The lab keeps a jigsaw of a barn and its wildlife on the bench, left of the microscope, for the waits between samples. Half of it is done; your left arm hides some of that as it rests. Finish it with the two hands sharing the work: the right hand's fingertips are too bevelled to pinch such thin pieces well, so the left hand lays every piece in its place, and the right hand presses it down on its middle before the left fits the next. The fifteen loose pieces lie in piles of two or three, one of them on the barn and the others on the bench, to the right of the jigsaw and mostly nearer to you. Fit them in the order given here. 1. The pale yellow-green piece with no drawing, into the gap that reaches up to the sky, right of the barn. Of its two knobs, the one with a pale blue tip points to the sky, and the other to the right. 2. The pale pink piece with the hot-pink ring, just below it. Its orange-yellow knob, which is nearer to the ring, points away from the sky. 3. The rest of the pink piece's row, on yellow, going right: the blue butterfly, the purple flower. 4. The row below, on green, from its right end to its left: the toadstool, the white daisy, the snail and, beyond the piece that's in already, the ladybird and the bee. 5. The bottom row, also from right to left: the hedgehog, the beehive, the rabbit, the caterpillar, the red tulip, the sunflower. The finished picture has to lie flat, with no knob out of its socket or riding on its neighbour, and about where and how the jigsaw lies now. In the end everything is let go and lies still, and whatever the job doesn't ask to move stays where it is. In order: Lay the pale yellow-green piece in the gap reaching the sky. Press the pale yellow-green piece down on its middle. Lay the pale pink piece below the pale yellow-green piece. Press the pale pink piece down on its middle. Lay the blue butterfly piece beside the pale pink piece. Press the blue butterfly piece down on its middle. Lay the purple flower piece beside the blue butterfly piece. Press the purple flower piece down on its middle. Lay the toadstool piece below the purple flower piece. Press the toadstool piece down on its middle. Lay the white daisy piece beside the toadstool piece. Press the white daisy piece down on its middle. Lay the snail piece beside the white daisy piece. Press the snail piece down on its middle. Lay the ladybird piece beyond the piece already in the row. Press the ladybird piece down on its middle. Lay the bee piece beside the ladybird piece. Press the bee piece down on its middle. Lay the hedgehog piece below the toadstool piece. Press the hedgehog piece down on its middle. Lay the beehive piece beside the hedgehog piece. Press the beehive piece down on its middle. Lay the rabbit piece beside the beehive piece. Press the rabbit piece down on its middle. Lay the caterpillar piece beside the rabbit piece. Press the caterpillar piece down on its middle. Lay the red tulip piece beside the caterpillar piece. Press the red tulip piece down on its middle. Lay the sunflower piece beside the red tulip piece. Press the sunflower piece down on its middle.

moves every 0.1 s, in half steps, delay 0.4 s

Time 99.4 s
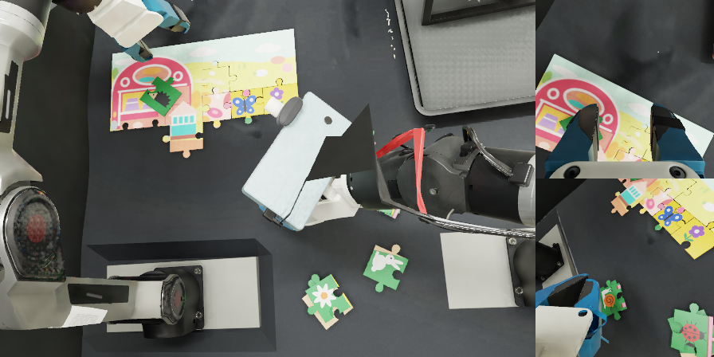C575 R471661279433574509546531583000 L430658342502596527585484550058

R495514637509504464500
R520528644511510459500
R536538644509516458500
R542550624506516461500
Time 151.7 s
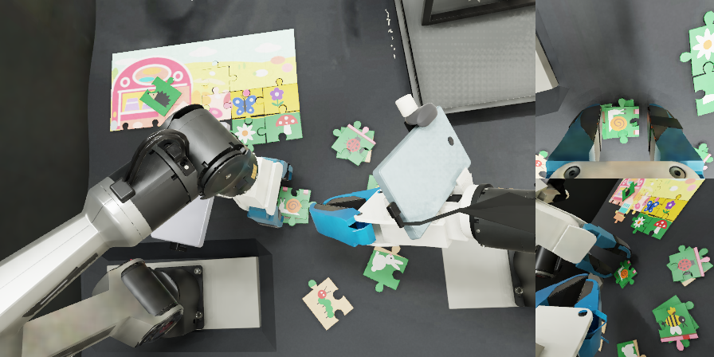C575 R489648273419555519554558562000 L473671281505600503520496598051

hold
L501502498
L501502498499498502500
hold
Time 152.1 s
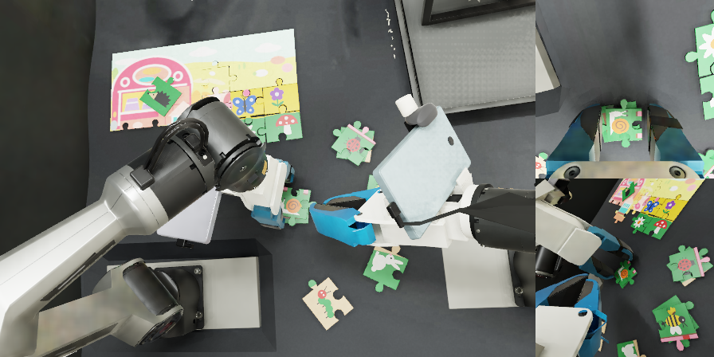C575 R489648273419555519554558562000 L473672281502600500520499598051

hold
L498500499499500502484
L498500499499500502484
L500500500500500500491
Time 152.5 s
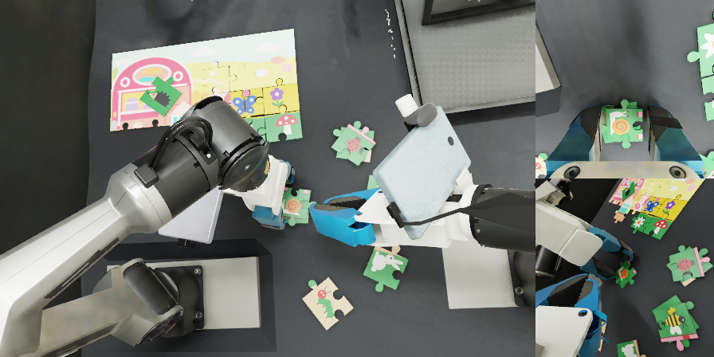C575 R489648273419555519554558562000 L473673280501600500520500598051

L500500500500500500495
hold
hold
L502498501501500498506
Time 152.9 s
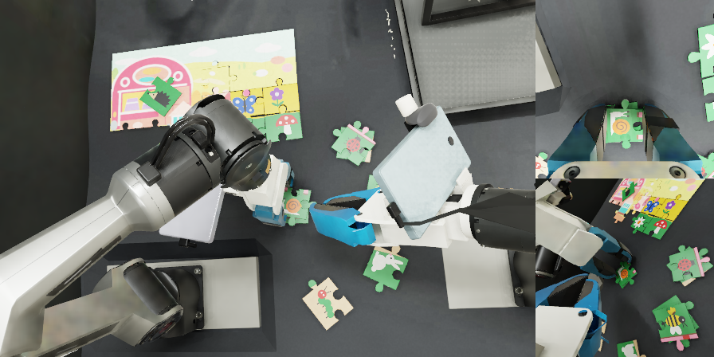C575 R489648273419555519554558562000 L473673280501600499520501598040

L503494503
L506484505505500494500
L509472508511500491500
L509458518516496484500
L505448528518492481500
L494452539516486484500
L485460550513480487500
L480472546509480489500
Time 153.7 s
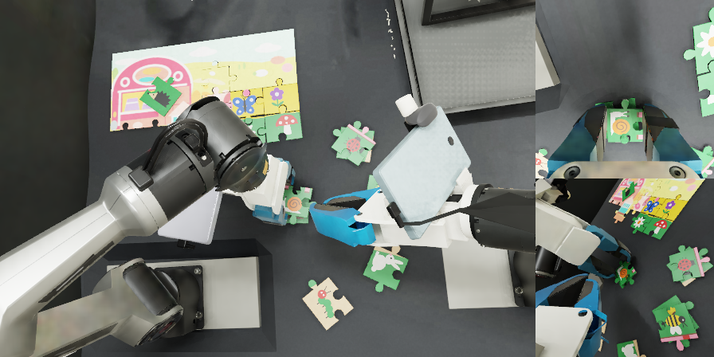C575 R489648273419555519554558562000 L474670281504600502519497598039

L479480540506482492500
L488486527505490497500
L494490516504496498500
L497492510
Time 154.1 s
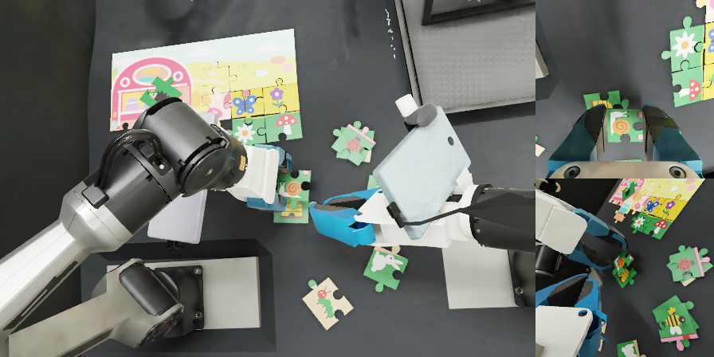C575 R489648273419555519554558562000 L474664286511599510512489599039

L498494509
L496494507
L499494507
L498494506
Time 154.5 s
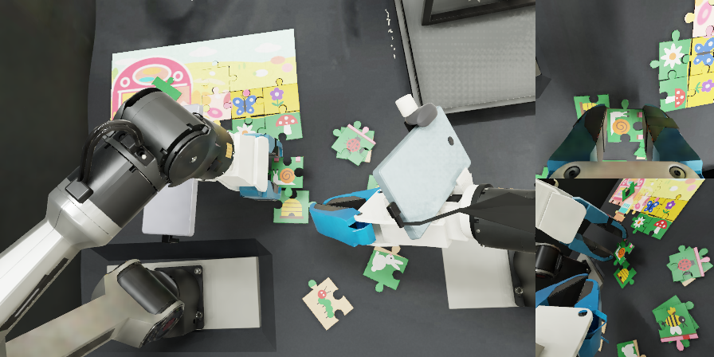C575 R489648273419555519554558562000 L472662289512599512506488599039

L499496504
hold
hold
hold
